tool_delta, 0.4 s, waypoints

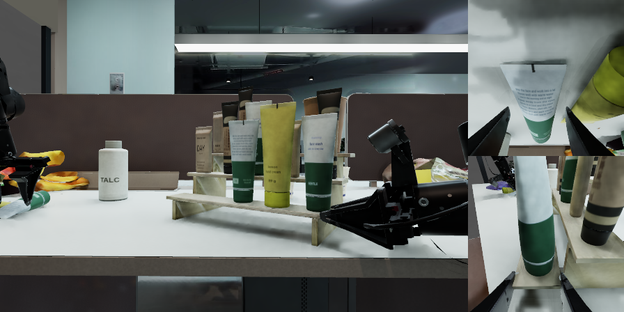R 136 77 353, -82 17 55, 56 1 83, 49. L -428 86 521, 1 94 35, -100 0 2, 57. Camera 116, 0 0 100, 100 0 0

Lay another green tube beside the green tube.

R500500500500500500493 L512465459500492527494
